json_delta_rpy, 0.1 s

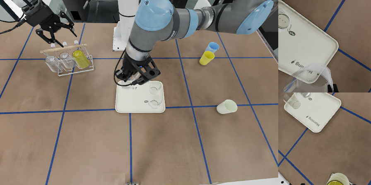R 333 -287 281, 6 35 -94, 56 -78 -26, 78. L 534 -21 252, -2 -27 -96, 55 -81 22, 5. Camera 807 4 704, -41 7 -91, 6 100 5

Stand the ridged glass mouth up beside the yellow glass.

{"right": {"position": {"x": -1.4, "y": -0.8, "z": -3.5}, "rotation": {"roll": -1.4, "pitch": -0.1, "yaw": 0.7}}, "left": {"position": {"x": 2.4, "y": 2.5, "z": -4.8}, "rotation": {"roll": 1.4, "pitch": 0.4, "yaw": 0.8}, "grip": 0.00}}
